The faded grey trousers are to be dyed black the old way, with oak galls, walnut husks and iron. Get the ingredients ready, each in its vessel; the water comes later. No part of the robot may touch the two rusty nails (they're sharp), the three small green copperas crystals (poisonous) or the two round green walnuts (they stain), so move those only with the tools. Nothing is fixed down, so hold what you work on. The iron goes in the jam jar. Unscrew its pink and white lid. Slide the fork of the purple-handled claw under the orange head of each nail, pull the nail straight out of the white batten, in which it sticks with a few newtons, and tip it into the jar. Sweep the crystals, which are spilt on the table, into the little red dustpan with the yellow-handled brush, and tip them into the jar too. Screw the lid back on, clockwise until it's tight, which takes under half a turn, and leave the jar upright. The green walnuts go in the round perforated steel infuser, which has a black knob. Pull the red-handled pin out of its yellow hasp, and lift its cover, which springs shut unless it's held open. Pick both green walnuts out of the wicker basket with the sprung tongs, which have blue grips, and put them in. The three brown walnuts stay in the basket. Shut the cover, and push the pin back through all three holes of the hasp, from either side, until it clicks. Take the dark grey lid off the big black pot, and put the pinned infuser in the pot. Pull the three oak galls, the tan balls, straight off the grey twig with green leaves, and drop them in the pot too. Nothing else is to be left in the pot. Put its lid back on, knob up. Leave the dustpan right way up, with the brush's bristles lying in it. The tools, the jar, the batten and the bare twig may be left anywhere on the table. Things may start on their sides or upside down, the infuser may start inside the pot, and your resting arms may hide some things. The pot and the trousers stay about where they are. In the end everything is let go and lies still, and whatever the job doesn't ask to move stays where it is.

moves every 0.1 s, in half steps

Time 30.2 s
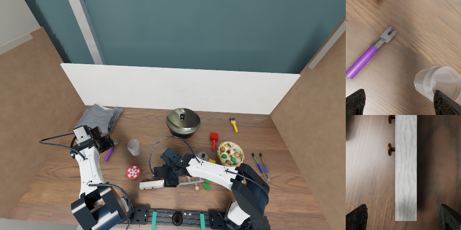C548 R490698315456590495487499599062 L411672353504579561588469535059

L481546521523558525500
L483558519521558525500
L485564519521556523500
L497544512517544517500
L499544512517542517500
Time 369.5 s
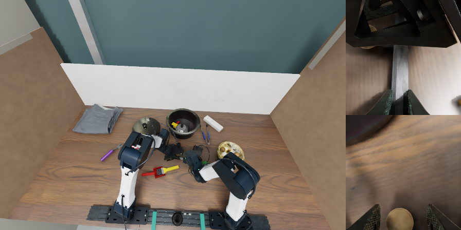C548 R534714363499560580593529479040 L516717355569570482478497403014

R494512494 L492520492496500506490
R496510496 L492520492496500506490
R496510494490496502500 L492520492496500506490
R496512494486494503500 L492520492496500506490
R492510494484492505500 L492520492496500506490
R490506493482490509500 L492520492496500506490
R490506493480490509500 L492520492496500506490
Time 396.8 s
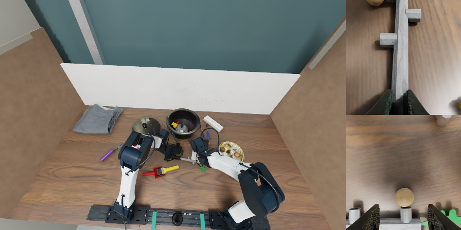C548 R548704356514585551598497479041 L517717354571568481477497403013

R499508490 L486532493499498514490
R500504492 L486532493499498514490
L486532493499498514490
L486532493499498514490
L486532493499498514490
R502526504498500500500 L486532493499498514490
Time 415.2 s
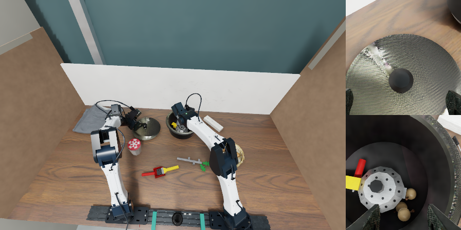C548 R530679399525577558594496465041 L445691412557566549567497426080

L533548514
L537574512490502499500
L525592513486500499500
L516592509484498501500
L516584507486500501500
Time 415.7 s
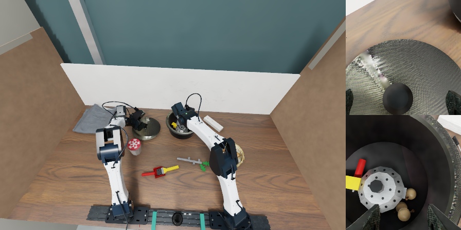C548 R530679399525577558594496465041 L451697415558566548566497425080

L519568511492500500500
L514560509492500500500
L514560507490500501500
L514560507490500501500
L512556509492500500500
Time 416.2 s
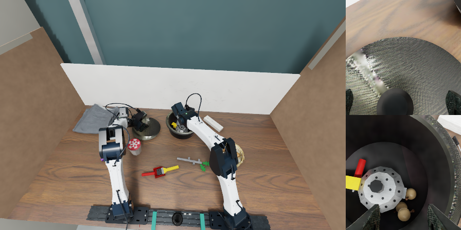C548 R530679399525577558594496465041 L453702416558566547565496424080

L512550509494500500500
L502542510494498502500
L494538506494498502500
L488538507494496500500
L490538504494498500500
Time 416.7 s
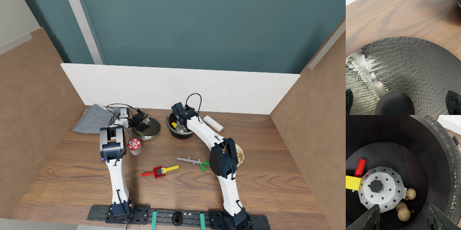C548 R530679399525577558594496465041 L453703417558566548566497425080

L494538504494498500500
L498538504494498500500
L498538504494498500500
L498540502492498500500
L498540502492500500500
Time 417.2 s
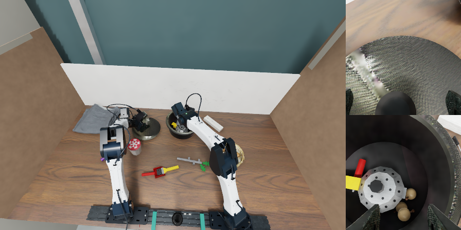C548 R530679399525577558594496465041 L453705417558567547566496425080

L496530502494500502500
L496512504
L498494508
L498492506
hold
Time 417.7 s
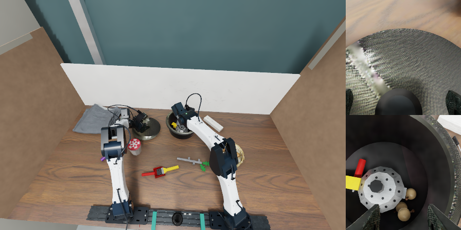C548 R530679399525577558594496465041 L453708418557568546566495425080

hold
hold
hold
L500500500500500500460
L500500500500500500460
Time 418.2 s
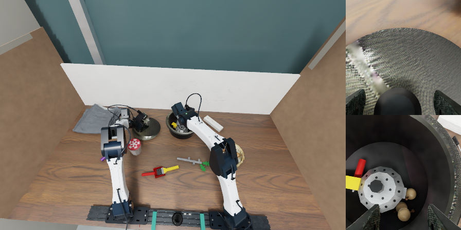C548 R530679399525577558594496465041 L453708418557568546566495425050

L500500500500500500462
L500500500500500500479
L502500500500500500486
L502500500500500500486
L500500500500500500486
R511502485498496500500 L500470500502500500490
R523506471496490500500 L500440500504500500490
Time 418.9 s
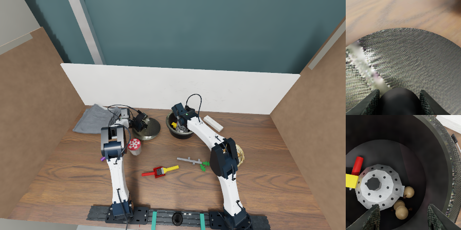C548 R531680397525578557594495465041 L453708417557568545566494425035

R528504461494486500500 L500412502506500500490
R523498471494486502500 L500406504510498499490
R523496471496486502500 L500380508514498501490
R518500465498486502500 L501358510516496501490
R520502453498484502500 L501338514518496499490
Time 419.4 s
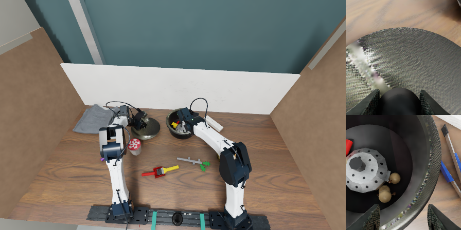C548 R536680389521579557596494472041 L452700415556571542567491426035

R511498471500486502500 L501358518522496499490
R505498488500490502500 L503390516520498499490
R511502477498488502500 L504394506514496497490
R520508457496484502500 L504380500512494497490
R525502445498482502500 L504356504514494497490
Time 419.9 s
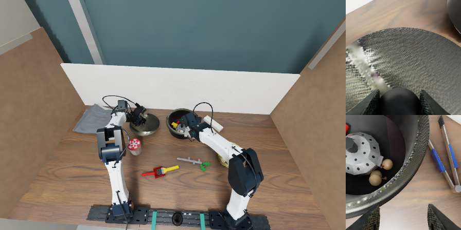C548 R539680381517580558598495479041 L452689415555572544569491428035

R523494443500480502500 L506334506520494499490
R514498463500484502500 L504358508522496499490
R514504461498484502500 L510364501518494499490
R518508455498482502500 L514372495512494497490
R512496467500488502500 L539378486510488499490
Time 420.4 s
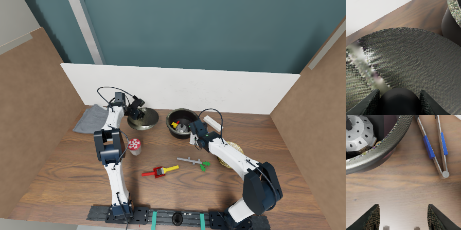C548 R544679370511579560599496487041 L452674416552571547572493431035

R500478496506496502500 L563380479512484501490
R493484510 L559398479512486499490
R493494510 L567430479508488496490
R495494510 L567466483504488494490
R495494510 L575486482500486494490
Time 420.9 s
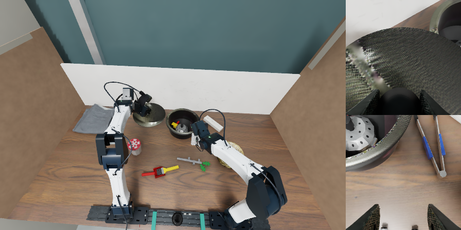C548 R544677369510578561599497488041 L465665414549570552576496435035

R495494512 L563480481502490494490
R497494512 L565466477506488494490
R495494512 L567456477508482496490
R494496508 L571456474508480498490
R496500506 L583464472506480496490
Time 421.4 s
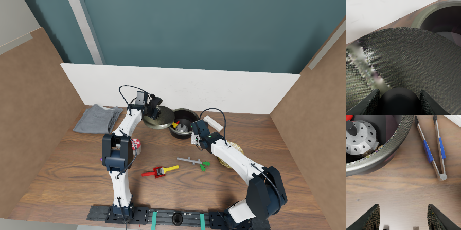C548 R544676370510577562599497488041 L481667412546571554579495439035

R498506504 L579474472506478496490
R498506502 L565478475506478496490
R500506502 L539474480506480496490
L527470485508480496490
L523466487510482496490
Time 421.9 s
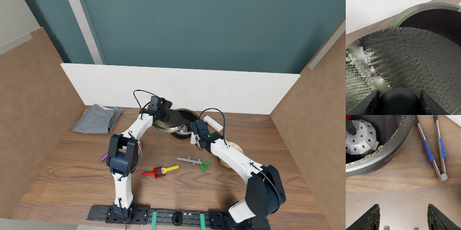C548 R544676370510578562599497488041 L494671408542572556583495445035

L525466487510484498490
L525466485510488496490
L521464487510488496490
L513464487510488496490
L511462489510490496490
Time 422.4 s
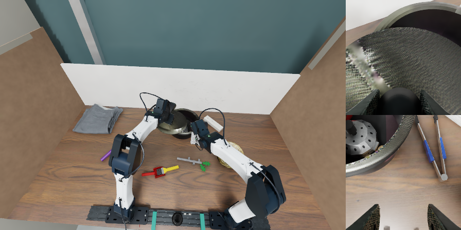C548 R544676370510578562599497488041 L499673407539572558586495449035

L511464489510492496490
L511462489510492496490
L511464489510492496490
L508464492508492496490
L504462492508494496490
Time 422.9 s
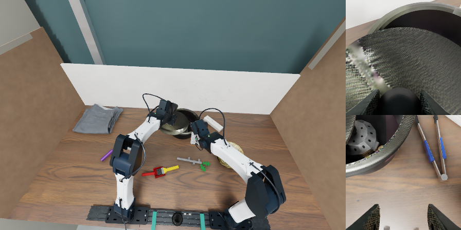C548 R544676370510578562599497488041 L501674406537572559587495451035

L500462494510494496490
L500462494510496496490
L500462494508496496490
L502462492508496496490
L502462494508498496490
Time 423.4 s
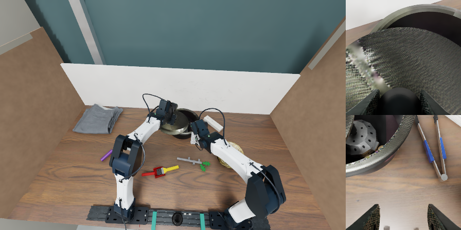C548 R544676370510578562599497488041 L501672406537571561588495452035

L500470496508498496490
L500484498
hold
L500508498
L500506500
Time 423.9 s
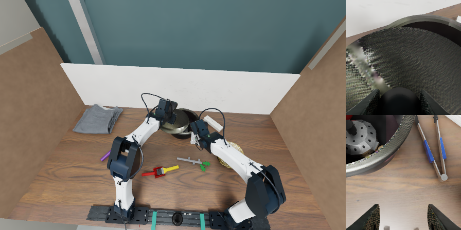C548 R544676370510578562599497488041 L501668405537568563588495453035

L500504500
L500504500
L500504500
L500504500
L500504500
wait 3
L523514519498500502490
L544524536496498504490
L550526542
L558526543
L560518547
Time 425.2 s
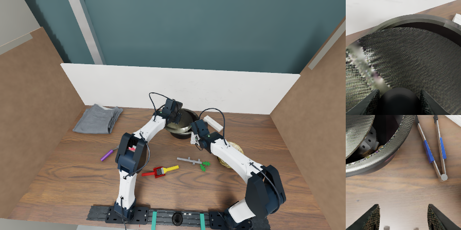C548 R544676370510578562599497488041 L510673410536570561588496452035

L567510551
L566512547
L544534530496498500490
L523552517494498502490
L507548512496498502490
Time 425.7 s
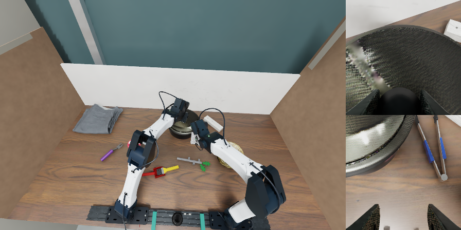C548 R544676370510578562599497488041 L520677415537571560587496452035

L502536510500498500490
L500548506
L496570500494498502490
L496574498490498504490
L492546490490498504490
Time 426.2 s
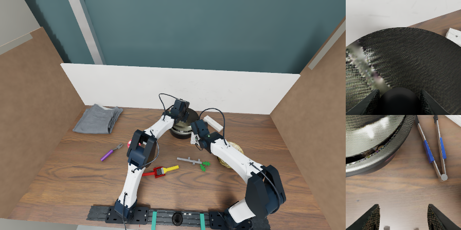C548 R544676370510578562599497488041 L521677417539566564587496452035

L489520483494498504490
L485522479494498504490
L485524479492498504490
L489524485494498504490
L492522490494498502490
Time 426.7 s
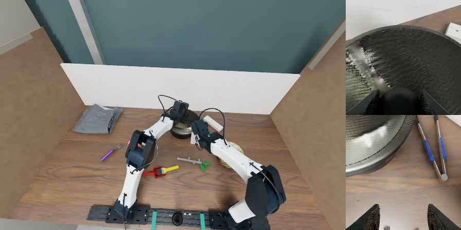C548 R544676370510578562599497488041 L520678414538567564588496452035

L494514494
L494512494
L494512494
L494512494
L496512494
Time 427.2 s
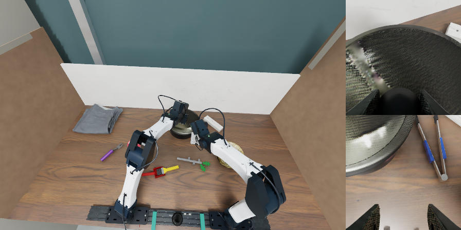C548 R544676370510578562599497488041 L520678414538567564588496452035

L496512496
L496512496
L496512496
L496512496
L498510496
L500506500
L502502502
L502500504498500502536
L504496504498500502536
L506490510504502500522
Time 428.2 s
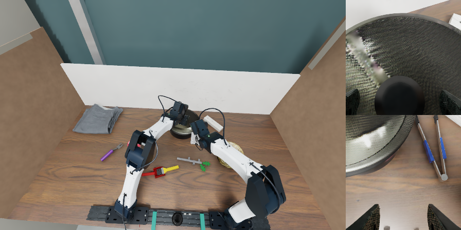C548 R544676370510578562599497488041 L519681412536571561588495453069

L511484515506502498500
L511484515506502498500
L511482515506500498500
L502460500508500496500
L491444482506500498500
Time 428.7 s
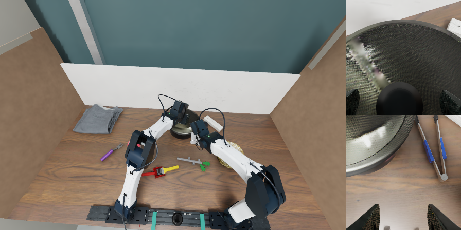C548 R544676370510578562599497488041 L519678413537569562588495453070

L476428457
L463408438
L455412432506500498500
L451438436
L451470442
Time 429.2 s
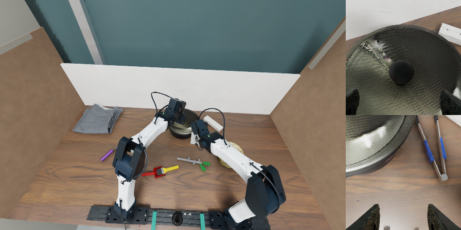C548 R544676370510578562599497488041 L513664402538567564588496453070

L460490454
L466492462
L470488467
L472486469
L475488471
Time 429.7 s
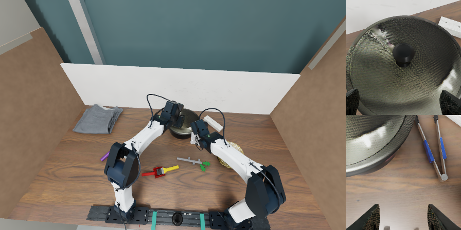C548 R544676370510578562599497488041 L509662395537568564588496453070

L477490475
L479494477
L479494477
L479494477
L481494479
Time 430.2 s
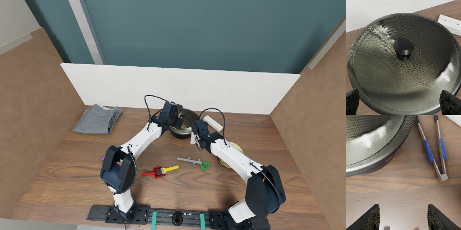C548 R544676370510578562599497488041 L507661392537567564588496453070

L483496485
L485500489
L486502491
L486502491
L490498495
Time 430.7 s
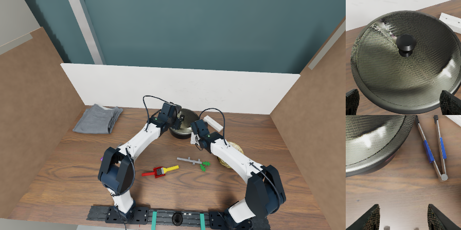C548 R544676370510578562599497488041 L506660391537568564588496453070

L494498496
hold
hold
hold
hold
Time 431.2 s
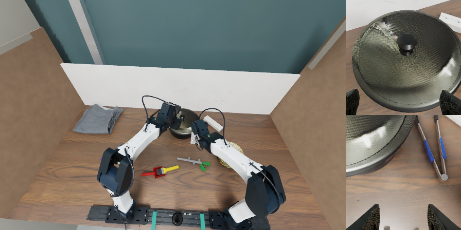C548 R544676370510578562599497488041 L505660390537568563588496453070

hold
hold
hold
hold
hold
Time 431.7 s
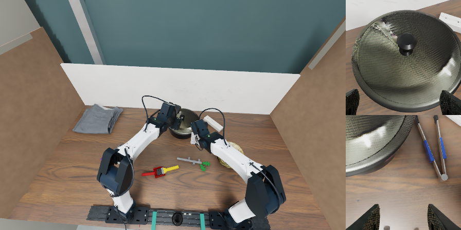C548 R544676370510578562599497488041 L505660390537568563588496453070

hold
hold
hold
hold
hold
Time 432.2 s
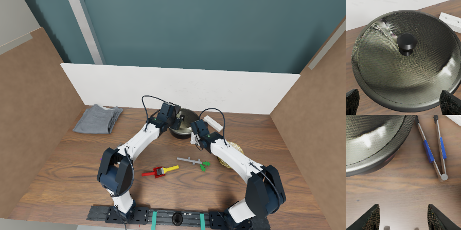C548 R544676370510578562599497488041 L505660390537568563588496453070

hold
hold
hold
hold
hold
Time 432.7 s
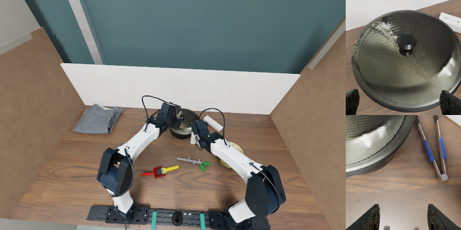C548 R544676370510578562599497488041 L505660390537568563588496453070

done
